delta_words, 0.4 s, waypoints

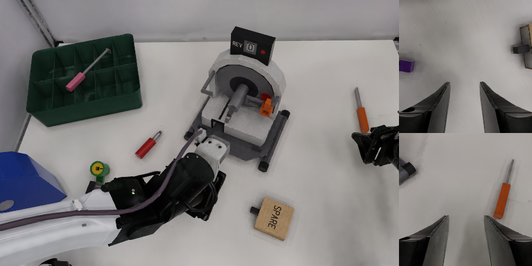R 352 615 343, -26 27 93, 96 0 27, 44. L -16 623 208, 46 73 51, 81 -12 -57, 34. Camera 703, -5 86 50, 100 5 0

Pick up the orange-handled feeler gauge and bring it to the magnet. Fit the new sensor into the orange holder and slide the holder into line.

R right 44 up 19 away 75 tipaway 11 cw 15 tipright 1 open 1 L left 16 down 3 away 17 tipnear 1 ccw 20 tipleft 2
